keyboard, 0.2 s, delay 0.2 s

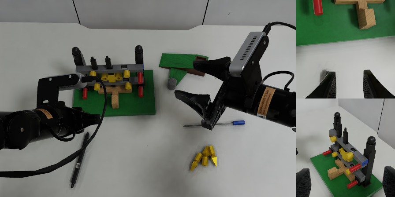R 83 464 286, -83 28 48, 50 -1 86, 69. L -155 587 257, 30 84 45, 95 -30 -7, 25. Camera 700, 0 89 47, 100 0 0

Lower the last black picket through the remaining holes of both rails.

L> a4 f18 s13 k8 e4 j9
